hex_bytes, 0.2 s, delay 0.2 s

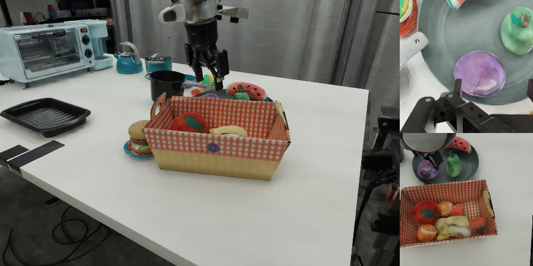R 23 213 669, 14 98 13, 59 2 -81, 80. Camera 316, 0 47 88, 100 1 0

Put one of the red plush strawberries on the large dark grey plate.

7718F07448127B1651451
